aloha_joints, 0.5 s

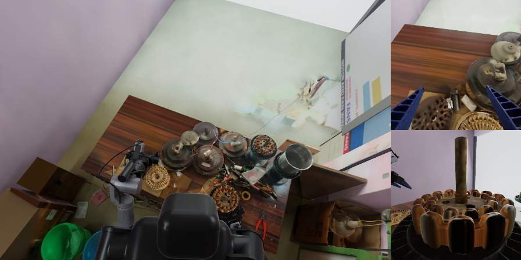R joints 47 -40 29 -114 -17 -51 -99, 197 -185 196, 93 34 15, 35 -94 0, 89. L joints -8 9 7 -137 14 84 92, 439 220 210, 80 -11 -59, -15 -99 -1, 103. Camera 58 -32 1267, 44 0 -90, 3 -100 2
[-0.143, 0.156, 0.114, -2.398, 0.236, 1.461, 1.614, 1.00, 0.817, -0.691, 0.506, -1.991, -0.291, -0.897, -1.733, 0.86]

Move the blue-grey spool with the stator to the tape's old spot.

[-0.143, 0.156, 0.114, -2.398, 0.236, 1.461, 1.614, 1.00, 0.889, -0.670, 0.480, -1.964, -0.318, -0.963, -1.748, 0.81]
